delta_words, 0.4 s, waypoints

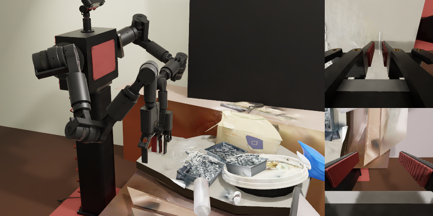R -50 695 1338, -2 100 2, -35 1 -94, 86. L 2 888 1792, 0 100 0, -90 0 44, 17. Camera 912, 0 34 94, 100 0 0

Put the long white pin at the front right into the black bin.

R right 0 L right 1 down 8 away 1 ccw 1 open 2
